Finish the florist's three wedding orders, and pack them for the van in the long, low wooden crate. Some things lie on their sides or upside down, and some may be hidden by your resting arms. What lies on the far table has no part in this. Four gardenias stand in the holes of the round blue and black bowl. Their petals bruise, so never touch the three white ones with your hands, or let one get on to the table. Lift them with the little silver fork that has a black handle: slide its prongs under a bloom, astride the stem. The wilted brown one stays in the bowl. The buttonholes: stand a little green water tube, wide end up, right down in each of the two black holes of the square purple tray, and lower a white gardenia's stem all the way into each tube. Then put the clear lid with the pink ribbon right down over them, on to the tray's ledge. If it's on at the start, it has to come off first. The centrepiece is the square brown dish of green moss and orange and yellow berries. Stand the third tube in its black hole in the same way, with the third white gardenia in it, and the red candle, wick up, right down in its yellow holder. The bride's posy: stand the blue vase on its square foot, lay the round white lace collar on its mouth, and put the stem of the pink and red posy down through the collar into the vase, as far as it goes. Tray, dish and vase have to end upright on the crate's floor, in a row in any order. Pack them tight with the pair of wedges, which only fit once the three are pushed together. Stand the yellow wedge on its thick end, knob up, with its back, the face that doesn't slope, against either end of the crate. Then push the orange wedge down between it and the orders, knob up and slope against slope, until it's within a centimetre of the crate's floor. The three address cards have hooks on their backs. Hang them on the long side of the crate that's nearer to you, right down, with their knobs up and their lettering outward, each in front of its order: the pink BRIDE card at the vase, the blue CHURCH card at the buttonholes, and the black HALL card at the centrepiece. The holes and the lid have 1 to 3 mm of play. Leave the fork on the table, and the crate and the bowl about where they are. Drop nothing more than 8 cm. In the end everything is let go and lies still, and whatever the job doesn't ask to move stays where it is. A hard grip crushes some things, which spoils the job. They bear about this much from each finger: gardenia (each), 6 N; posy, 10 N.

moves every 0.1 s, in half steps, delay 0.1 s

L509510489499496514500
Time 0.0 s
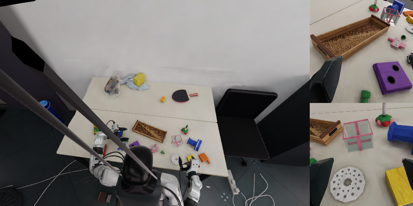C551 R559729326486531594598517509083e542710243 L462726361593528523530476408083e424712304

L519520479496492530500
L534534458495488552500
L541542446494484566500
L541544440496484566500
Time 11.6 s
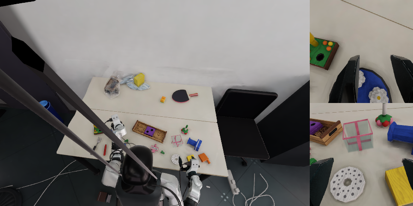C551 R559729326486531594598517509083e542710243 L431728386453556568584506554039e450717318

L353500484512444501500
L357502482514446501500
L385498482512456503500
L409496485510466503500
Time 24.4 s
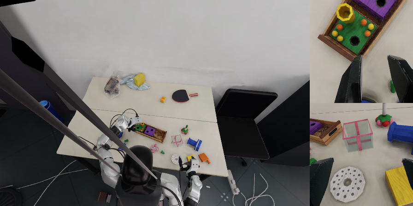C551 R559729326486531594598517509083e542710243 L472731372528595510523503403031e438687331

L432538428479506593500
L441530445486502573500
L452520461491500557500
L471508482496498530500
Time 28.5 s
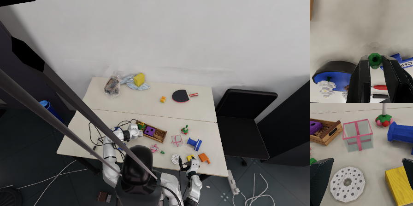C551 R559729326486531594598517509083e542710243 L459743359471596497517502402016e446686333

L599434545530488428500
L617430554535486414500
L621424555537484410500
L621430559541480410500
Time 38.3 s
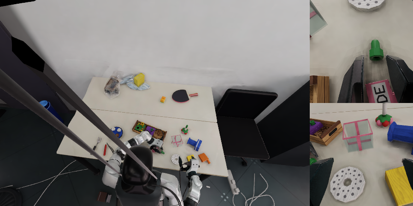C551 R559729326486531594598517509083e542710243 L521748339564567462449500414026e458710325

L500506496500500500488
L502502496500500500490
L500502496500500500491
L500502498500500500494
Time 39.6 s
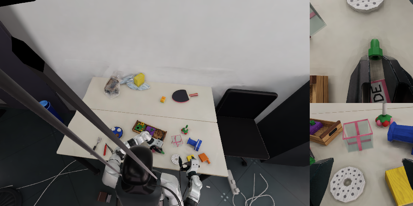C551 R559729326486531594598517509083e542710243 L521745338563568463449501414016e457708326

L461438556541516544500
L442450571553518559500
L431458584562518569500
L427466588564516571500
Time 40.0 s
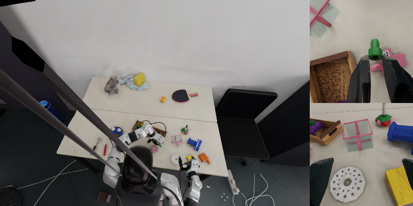C551 R559729326486531594598517509083e542710243 L514734349538590479439508422016e459695332

L431480588560512567500
L437490584555510561500
L446500575547508551500e528462498
L452502571545506544500e526470497
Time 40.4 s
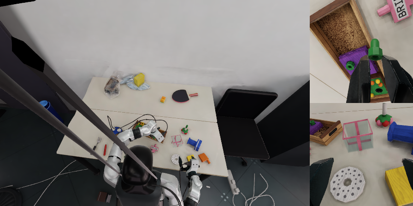C551 R559729326486531594598517509083e542710243 L504731362500599511427508432016e464685334

L457506562538504538500
L463510554534502534500
L467504554532502528500
L469502552529502524500
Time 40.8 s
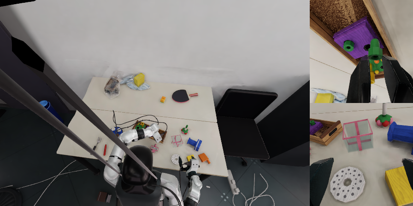C551 R559729326486531594598517509083e542710243 L497734370479592532423504437016e468683333

L478508539521500517500
L485514527515500509500
L489506519508498504500
L493498514506498502500
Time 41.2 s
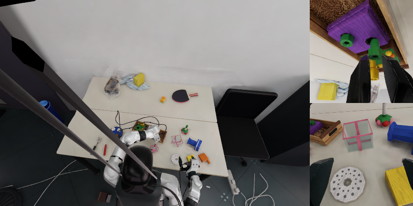C551 R559729326486531594598517509083e542710243 L495737375472587541421503439016e470685332

L495492512
L495492510
L495492510
L495492510
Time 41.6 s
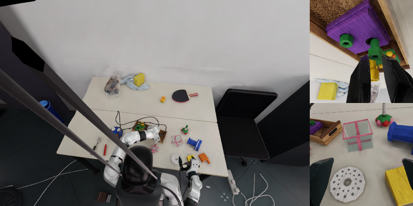C551 R559729326486531594598517509083e542710243 L495737375471586541421503439016e470685332

L496492508
L498494506
L498496504
L500496504
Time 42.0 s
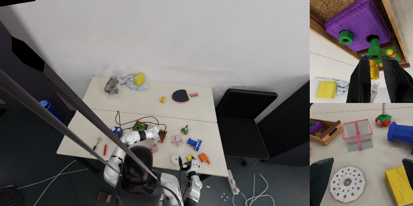C551 R559729326486531594598517509083e542710243 L494737376471586542421503438016e470685332

hold
hold
hold
hold
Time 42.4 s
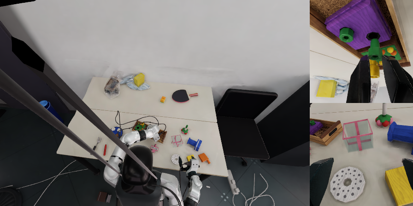C551 R559729326486531594598517509083e542710243 L494736377471586542422504438016e470685332

L502502500
L502504502500500498500
L500506502
L500510502
L498512500
L498514498
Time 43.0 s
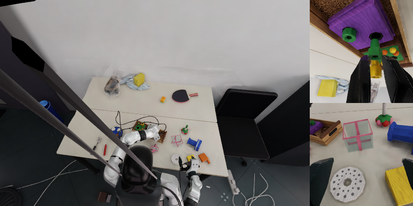C551 R559729326486531594598517509083e542710243 L495737377471586543421505438016e471685332

L498512498
L496512498
L496516498
L496520498
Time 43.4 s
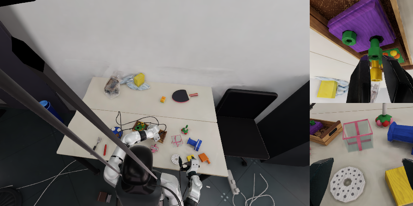C551 R559729326486531594598517509083e542710243 L495738377472586543421505438016e471686332

L496516498
L498516500
L498518498
L498516498
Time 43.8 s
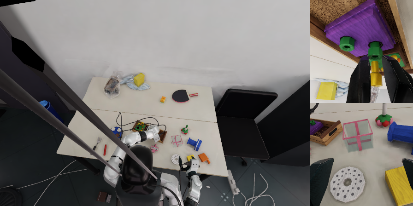C551 R559729326486531594598517509083e542710243 L495740377472586543422505438016e472688332

L496510498
L498506498
L496506498
L496506498
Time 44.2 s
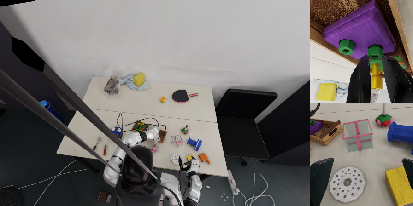C551 R559729326486531594598517509083e542710243 L495741377472586543422505438016e472688331

L498506498
L498504498
hold
hold
hold
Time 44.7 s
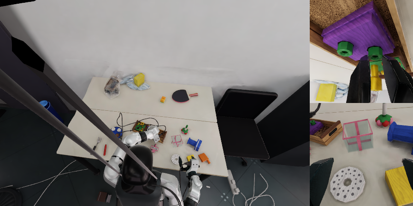C551 R559729326486531594598517509083e542710243 L494742377471586543422505438016e472689331

L498502500500500500514
L500502500500500500509
hold
hold
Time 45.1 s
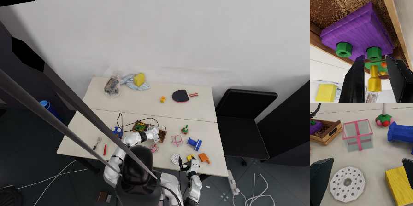C551 R559729326486531594598517509083e542710243 L494742377471586542422504438026e472689331

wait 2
L502486498
L504474496
L499456480490506497507
L490448466478510495507
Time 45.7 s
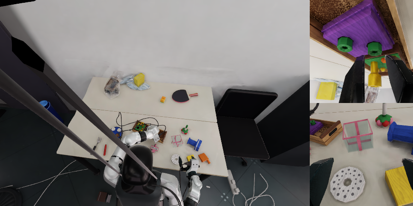C551 R559729326486531594598517509083e542710243 L494739377471586543421504439027e470687332

L464462434449526489505
L449480407427540482500
L436498387419548477500
L441508375418554473500
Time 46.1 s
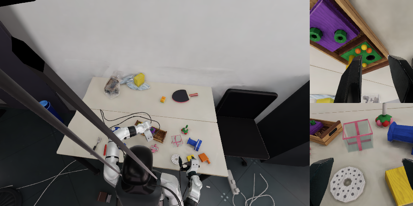C551 R559729326486531594598517509083e542710243 L482733369480596520415493448032e454680334

L441514373424554470500e411494477
L439510375430550468500e424496474
L437512377434546470500
L437512381438542469500
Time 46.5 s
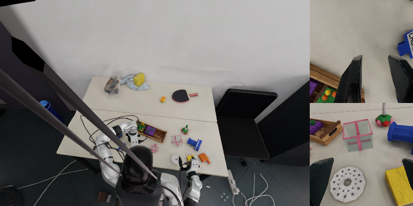C551 R559729326486531594598517509083e542710243 L468736349493598481403489477032e437680331

L451504407453534475500
L462500430465524480500
L484496461479514485500e492494494
L497496480489506491500e500490500
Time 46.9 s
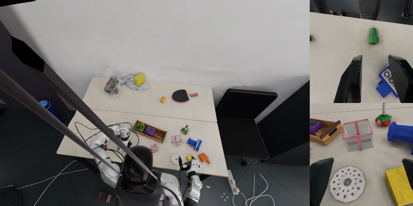C551 R559729326486531594598517509083e542710243 L458738334498590456400497498032e430682327

L506494492496500494500
L508496494496498494500
L508494496
L510494497
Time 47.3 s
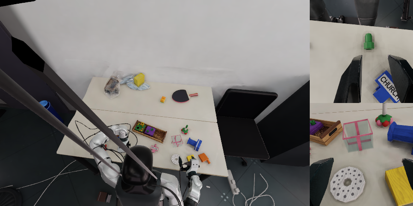C551 R559729326486531594598517509083e542710243 L457738333498589454400498499032e430681327

L508496498
L504498500
hold
hold
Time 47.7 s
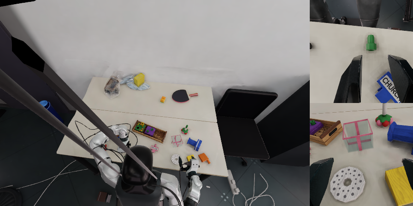C551 R559729326486531594598517509083e542710243 L458738332500588453400499499032e430682327

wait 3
L502520494
L501542490
L497552490
L496548492
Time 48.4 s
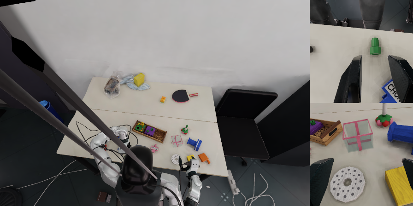C551 R559729326486531594598517509083e542710243 L459742331502587452400502499032e430684327

L496536496
L494528498
L494516500
L494510500
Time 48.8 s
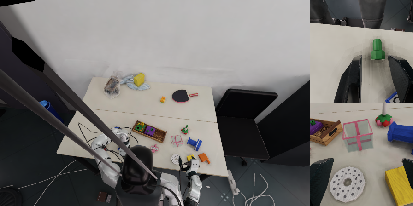C551 R559729326486531594598517509083e542710243 L459748330502588452400501499032e431687327

L496506500502500502494
L496506498500500502494
L496506498500500502488
L494504500500500504488
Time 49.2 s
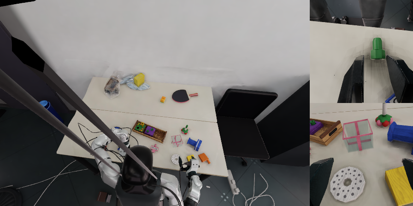C551 R559729326486531594598517509083e542710243 L459748330502588453400501498026e431687327

L496504500500500502488
L496502500500500502490
L498502500500500502491
L498502498500500502494
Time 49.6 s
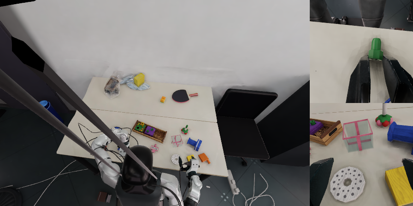C551 R559729326486531594598517509083e542710243 L459748330502588453400501498017e431687327

L498502498500500502494
L498502500500500500504
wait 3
L498480500
L498460498
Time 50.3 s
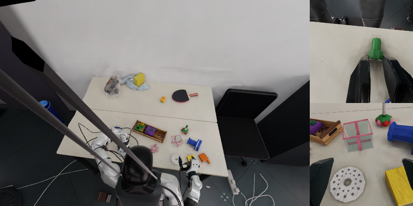C551 R559729326486531594598517509083e542710243 L458748330502588453400501498017e431687327

L513446521516496503500
L533444544530490502500
L545454588559484509500
L549462619581478514500
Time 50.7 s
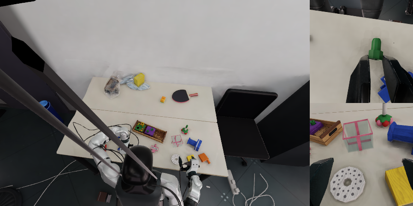C551 R559729326486531594598517509083e542710243 L460740336499594465400497493017e430681326

L550468639595474515500
L548468644599474514500
L544470642599474513500
L540468638599474511500
